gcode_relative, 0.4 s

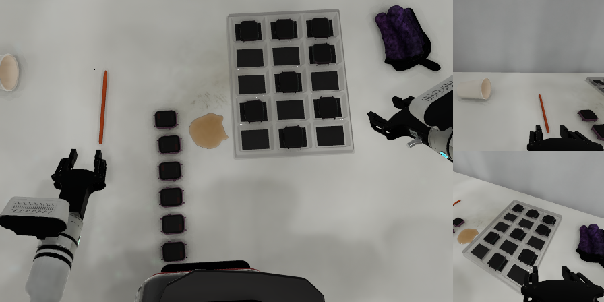R 365 -303 124, 53 31 -79, 48 -88 -2, 45. L 329 231 61, 84 -8 -53, -9 -100 0, 38. Camera 96 -9 1033, 23 -1 -97, -6 -100 0

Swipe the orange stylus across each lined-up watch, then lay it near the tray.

T1 G91 G1 X7.0 Y-9.3 Z1.9 A-0.2 B-0.4 C-1.3 S44.4
T2 G91 G1 X0.1 Y0.1 Z0.0 A0.0 B0.0 C0.0 S37.1
